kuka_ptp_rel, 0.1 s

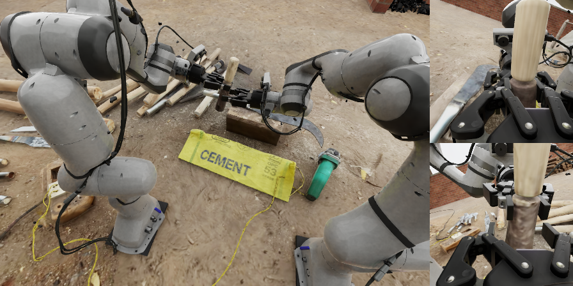R joints 11 19 15 -125 108 109 50, 476 122 288, 0 100 0, 95 0 -32, 80. L joints 12 6 -10 -130 -79 95 -63, 492 109 321, -5 -98 -18, -96 -1 29, 41. Camera -175 10 844, 57 13 -81, 24 -97 1

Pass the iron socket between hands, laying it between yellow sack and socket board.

R: PTP_REL {A1 -0.09, A2 -0.04, A3 -0.02, A4 -0.02, A5 -0.10, A6 -0.09, A7 0.04}
R: GRIP(80.0)
L: PTP_REL {A1 0.20, A2 0.06, A3 0.21, A4 0.14, A5 0.25, A6 -0.29, A7 0.00}
L: GRIP(0.3)
